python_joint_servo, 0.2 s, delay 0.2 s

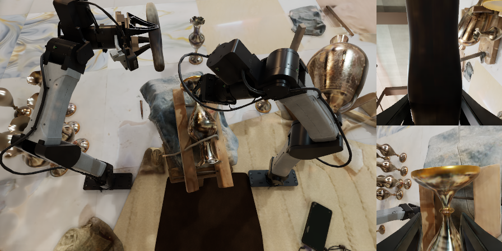R joints 71 97 139 -91 14 62, 151 -34 422, 44 52 -73, 19 -85 -49, 42. L joints -19 85 111 -37 60 99, 277 96 518, 17 -98 -9, -3 9 -100, 43. Camera -197 7 886, 47 0 -88, -2 -100 -1
right.servo_j([1.242, 1.692, 2.433, -1.596, 0.252, 1.085])
right.gripper.move(0.042)
left.servo_j([-0.339, 1.479, 1.931, -0.639, 1.052, 1.721])
left.gripper.move(0.043)

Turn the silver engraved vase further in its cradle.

right.servo_j([1.245, 1.703, 2.428, -1.611, 0.259, 1.082])
right.gripper.move(0.043)
left.gripper.move(0.000)
